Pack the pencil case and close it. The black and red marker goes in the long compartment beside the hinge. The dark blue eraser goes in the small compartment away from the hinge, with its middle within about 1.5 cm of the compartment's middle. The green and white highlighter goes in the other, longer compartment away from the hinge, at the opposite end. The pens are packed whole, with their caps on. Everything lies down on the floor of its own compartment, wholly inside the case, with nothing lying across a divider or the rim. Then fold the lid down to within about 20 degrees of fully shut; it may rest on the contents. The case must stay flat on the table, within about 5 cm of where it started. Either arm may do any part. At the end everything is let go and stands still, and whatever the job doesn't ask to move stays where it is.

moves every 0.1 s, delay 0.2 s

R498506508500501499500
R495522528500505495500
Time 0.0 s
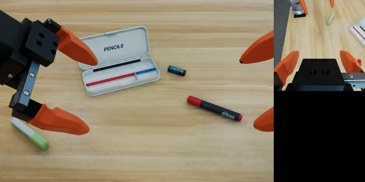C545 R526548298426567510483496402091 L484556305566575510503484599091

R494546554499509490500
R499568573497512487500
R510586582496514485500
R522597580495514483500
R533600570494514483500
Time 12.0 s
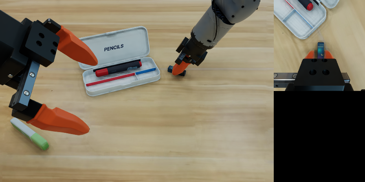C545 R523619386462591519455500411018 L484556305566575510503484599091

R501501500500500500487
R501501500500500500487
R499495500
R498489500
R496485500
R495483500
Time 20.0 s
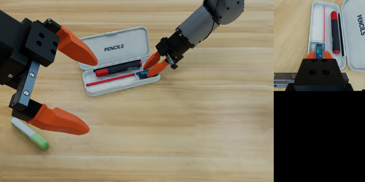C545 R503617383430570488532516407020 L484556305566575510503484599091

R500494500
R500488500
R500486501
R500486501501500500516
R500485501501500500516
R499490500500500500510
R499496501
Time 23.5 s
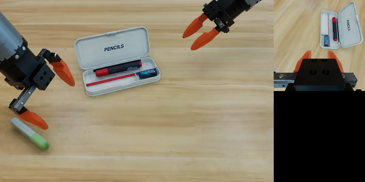C545 R527590378430570488532516407035 L459593332533594503540483590091

L465530505494508505500
L468526502494507504500
L473522500494506503500
L478517499495505502500
L484513498496504501500
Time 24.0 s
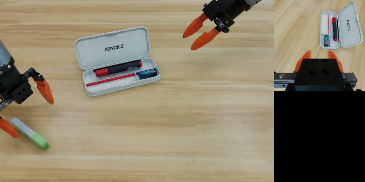C545 R527590378430570488532516407035 L443606336523597491555495583091

L490508499497502500500
L496503499
hold
hold
hold
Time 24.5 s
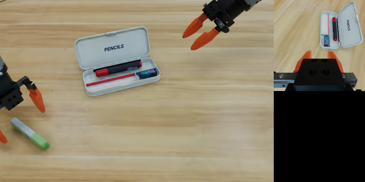C545 R527590378430570488532516407035 L437612335521596484560500580091

hold
L500508500500500500460
L500516499500500500460
L500516497500500500460
L500512498500500500476
L500508498499500500487
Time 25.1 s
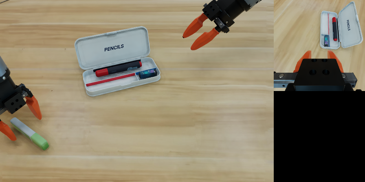C545 R527590378430570488532516407035 L437616336521597485560500580055

L499505498499500501495
L499503499500500501461
L500502499500500500462
L500501499500500500476
L500501499500500500486
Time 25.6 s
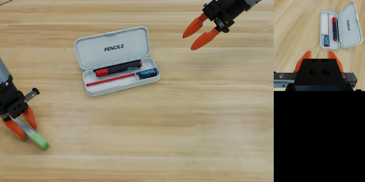C545 R527590378430570488532516407035 L437618336521597484560500580025

L500501499500500500486
L500500499500500500486
L502487501
L504475503
L504481506
L502494503
hold
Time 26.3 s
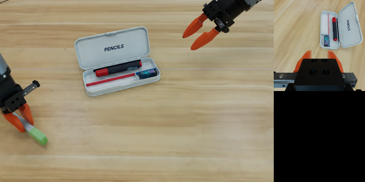C545 R527590378430570488532516407035 L437613336521597484560500580015

hold
L501499502
L504499506500497501490
L509499513500493501490
L513499519500490502490
L516499524501488502490
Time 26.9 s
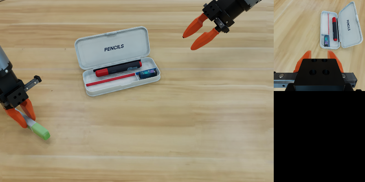C545 R527590378430570488532516407035 L438612337521597485558500581015

L520500528501486502490
L524500531501484502490
L527500532501483502490
L530500532501482501490
L532500531501481501490
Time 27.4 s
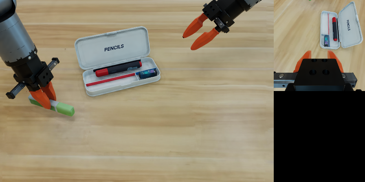C545 R527590378430570488532516407035 L449611352521597492533501594015

L533500529501481500490
L534500527501482499490
L533501525501482499490
L532501521500483499490
L530501518500485498490
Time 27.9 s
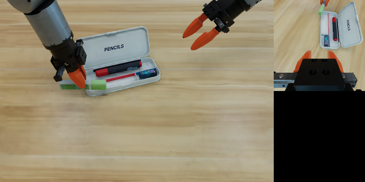C545 R527590378430570488532516407035 L464611365522597500500500600015

L527501515500488498490
L522501512500490499490
L516501508500492499490
L509500505501496499490
L503500503
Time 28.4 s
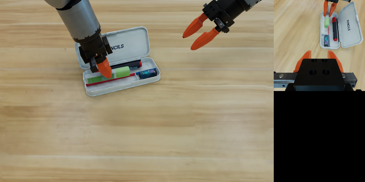C545 R527590378430570488532516407035 L479611374524597506474500596015

hold
hold
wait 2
L500508500
L500516500
L499516499
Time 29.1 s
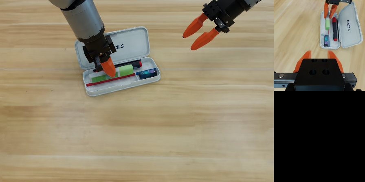C545 R527590378430570488532516407035 L481611376525596508470500596015

L499512499
L499508499
L499506499
L499503500499500500514
L499502500499500500505
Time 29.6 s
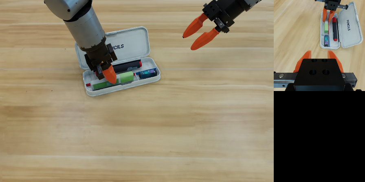C545 R527590378430570488532516407035 L481617375525596508470500596015

hold
hold
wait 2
L500490500
L500481500
L501479502501500500515
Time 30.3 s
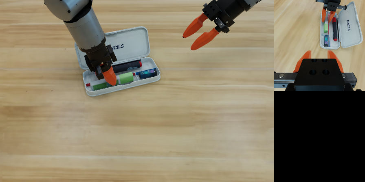C545 R527590378430570488532516407035 L481617375525597507470501595021

L501483501501500500515
L501491501501500500510
L501496500
hold
hold
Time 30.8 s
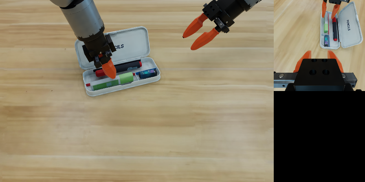C545 R527590378430570488532516407035 L481610375525597507470500595033

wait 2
L498490514504500496500
L491468544513501488500
L478447566521501483500
L474451555518500487500
L485477524508499495500
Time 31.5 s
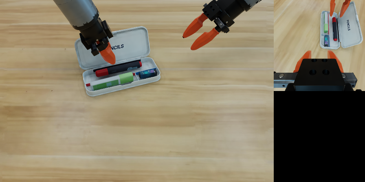C545 R527590378430570488532516407035 L480601387536591519472491596033

L497495505
hold
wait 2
L497504507
L495508514
L495522512
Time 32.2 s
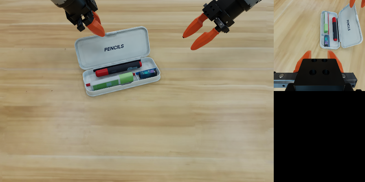C545 R527590378430570488532516407035 L475592397543585529470483594033

L498533506
L501522493
L503503486500501500500
L506491485
L506492483501500500500
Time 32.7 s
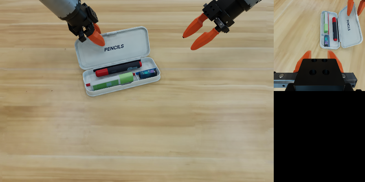C545 R527590378430570488532516407035 L474601399543585529470483594033

L506494482501500501500
L507496481
L507500481501500500500
L507504480502500500500
L506506479504501501500
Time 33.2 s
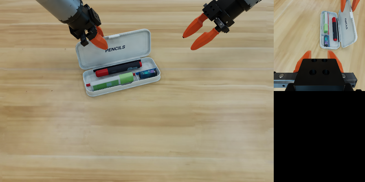C545 R527590378430570488532516407035 L477599391543585531470481593033

L506506479506501502500
L506508480506500503500
L507510481506500503500
L506514482507501502500
L505518483508501503500
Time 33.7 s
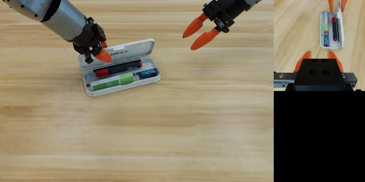C545 R527590378430570488532516407035 L480602382540583539471471591033

L504521485507500503500
L505521486507501503500
L501514491504501502500
L502507489
L504501489
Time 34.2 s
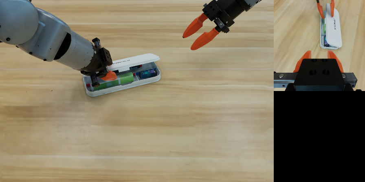C545 R527590378430570488532516407035 L482609376537578551472458586033

L504488489
L503475492
L503480498
L503492500
hold
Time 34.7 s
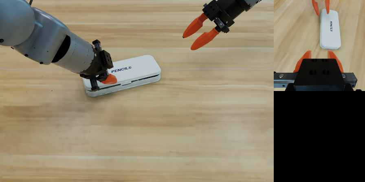C545 R527590378430570488532516407035 L483606370537578550473457586033

hold
L490499501
L463496500499500500500
L433495496
L416493489
L418494479
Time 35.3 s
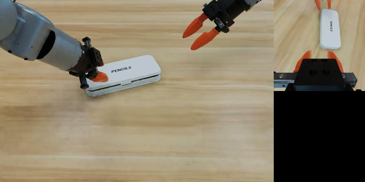C545 R527590378430570488532516407035 L474604370537579549474458587033

L433496477
L458498483
L483498493
L497499499
hold
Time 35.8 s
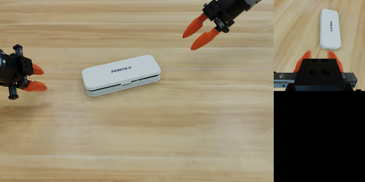C545 R527590378430570488532516407035 L443602361537579550473458587033

hold
hold
hold
hold
hold
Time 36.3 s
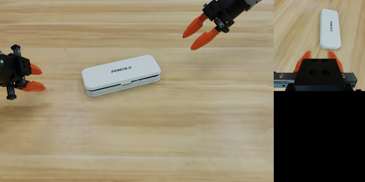C545 R527590378430570488532516407035 L442602361537579550473458587033

hold
hold
hold
hold
hold
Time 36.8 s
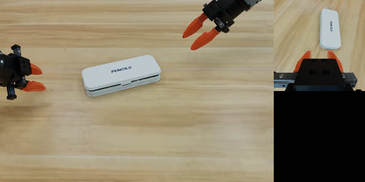C545 R527590378430570488532516407035 L442602361537579550473458587033

hold
hold
hold
hold
hold
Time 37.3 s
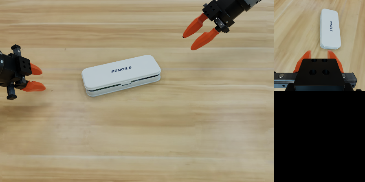C545 R527590378430570488532516407035 L442602361537579550473458587033

done
